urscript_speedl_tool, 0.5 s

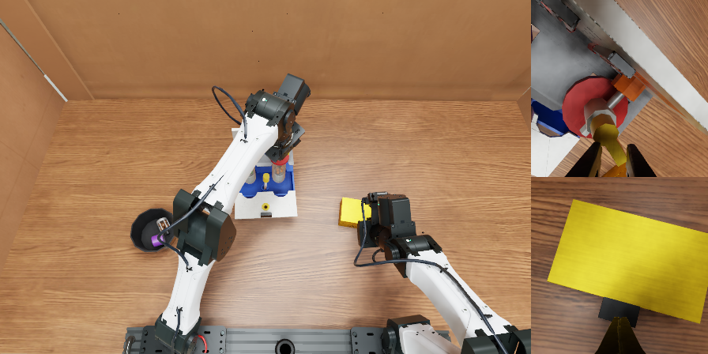R 264 844 292, -4 86 51, 100 0 8, 0. L 40 728 461, 13 95 28, 70 -29 65, 17. Camera 923, -1 89 46, 100 1 0

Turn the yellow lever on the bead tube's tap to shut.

speedl(in_tool([0.000, 0.000, 0.000, 0.00, 0.00, 0.00]), a=5) # right
rq_move(254) # right
speedl(in_tool([0.005, -0.004, 0.004, 0.01, 0.01, 0.96]), a=5) # left
rq_move(209) # left
